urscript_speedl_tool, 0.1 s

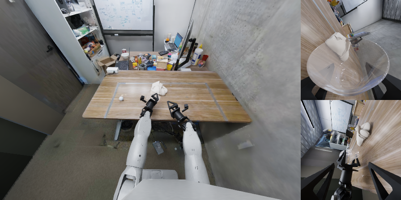R 151 590 417, -45 11 89, 27 96 2, 89. L 36 618 531, 34 8 94, 40 -91 -8, 82. Camera 715, 0 78 63, 100 0 0

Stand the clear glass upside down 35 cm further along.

speedl(in_tool([-0.003, 0.005, 0.041, 0.11, 0.02, 0.23]), a=5) # right
rq_move(3) # right
speedl(in_tool([0.011, 0.005, -0.004, 0.00, 0.04, -0.20]), a=5) # left
rq_move(138) # left
